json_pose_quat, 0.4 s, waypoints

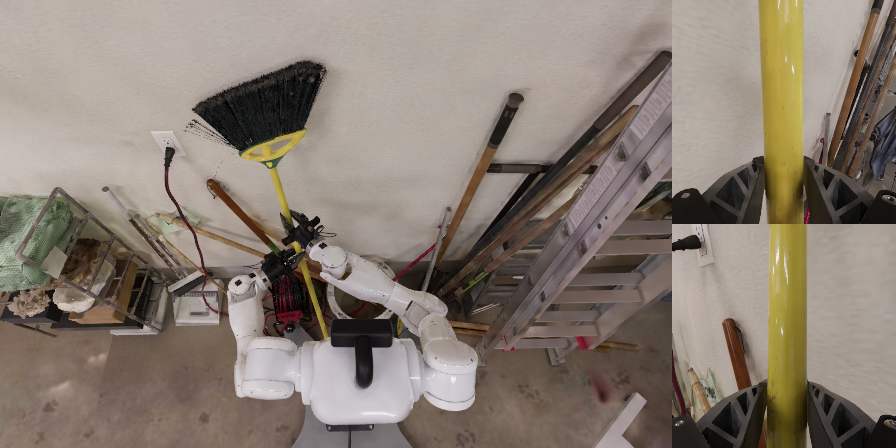R 517 238 978, 73 68 -6, 68 -73 -8, 24. L 463 200 802, 64 -77 -4, -73 -62 28, 24. Camera -116 38 2053, 49 2 -87, 3 -100 -1
{"right": {"position": [0.517, 0.238, 0.978], "rotation": [0.277, -0.686, -0.238, -0.629], "gripper": 0.024}, "left": {"position": [0.463, 0.200, 0.802], "rotation": [0.380, 0.690, -0.210, 0.579], "gripper": 0.024}}

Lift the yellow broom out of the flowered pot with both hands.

{"right": {"position": [0.519, 0.237, 0.958], "rotation": [0.273, -0.687, -0.237, -0.630], "gripper": 0.000}, "left": {"position": [0.463, 0.200, 0.782], "rotation": [0.380, 0.689, -0.210, 0.580], "gripper": 0.000}}
